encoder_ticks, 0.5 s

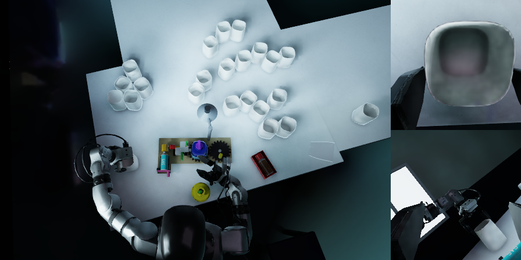R joints -10 -13 0 -5 62 28 55, 266 -36 197, 42 79 44, 78 -6 -63, 79. L joints -58 66 -37 48 3 -5 -84, 309 301 79, 6 -26 -96, -98 -22 0, 79. Camera 77 -22 1150, 33 0 -94, -1 -100 0
1933,1896,2051,1988,2753,2366,2676,79,1385,2795,1622,2595,2085,1993,1093,79

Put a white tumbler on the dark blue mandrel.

1933,1896,2051,1988,2753,2366,2676,80,1383,2802,1548,2555,2027,2033,1137,39
